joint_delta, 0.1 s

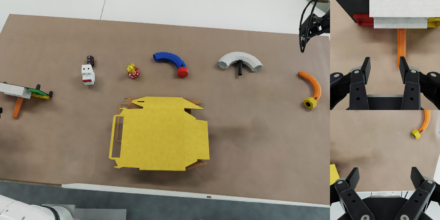R joints 6 -3 -7 -89 -2 85 1, 528 -419 380, -1 -2 -100, -3 -100 2, 87. L joints -17 -36 61 -165 -16 171 72, 376 666 85, 65 -8 -75, -12 -99 -1, 48. Camera 8 1 965, 43 2 -90, 7 -100 2

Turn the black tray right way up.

R500500500500500500500501 L461441567488496532551501
